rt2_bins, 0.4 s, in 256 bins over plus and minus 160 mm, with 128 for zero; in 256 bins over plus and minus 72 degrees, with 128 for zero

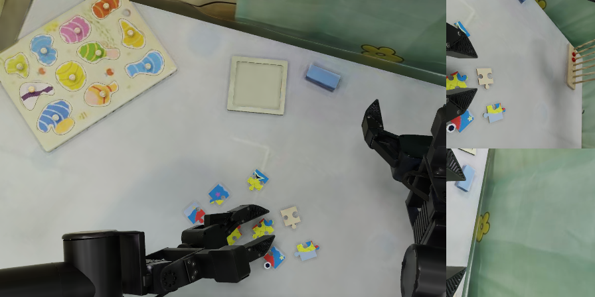R 477 -220 157, 80 12 -59, 16 -99 0, 103. L 233 -43 51, 49 -61 -63, -86 -45 -24, 40. Camera 168 13 1033, 18 4 -98, 24 -97 0

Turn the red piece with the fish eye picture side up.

0 128 128 128 128 128 128 0 138 112 126 122 137 130 157
